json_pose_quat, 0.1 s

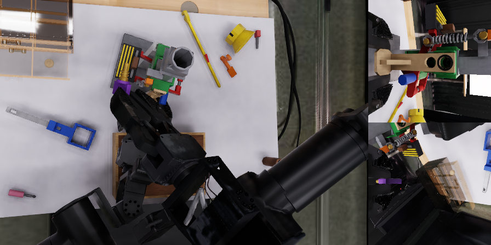R 355 120 318, 71 41 -57, 0 82 58, 9. L 374 45 119, 94 -23 -25, -24 -97 0, 40. Camera 292 202 876, 4 -30 -95, -1 -95 30
{"right": {"position": [0.355, 0.120, 0.318], "rotation": [0.367, 0.115, 0.879, 0.281], "gripper": 0.009}, "left": {"position": [0.374, 0.045, 0.119], "rotation": [0.073, 0.786, -0.093, 0.607], "gripper": 0.040}}

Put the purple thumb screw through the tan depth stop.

{"right": {"position": [0.342, 0.112, 0.295], "rotation": [0.342, 0.122, 0.897, 0.251], "gripper": 0.000}, "left": {"gripper": 0.000}}
